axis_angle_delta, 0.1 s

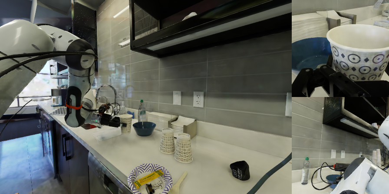R 588 145 112, 68 -71 -17, -72 -69 0, 75. Camera 118 -462 346, 73 68 -8, 68 -73 0

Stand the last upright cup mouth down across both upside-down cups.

position: 0.1 -1.1 3.2; rotation: 0.52 -0.76 -0.38 15.3
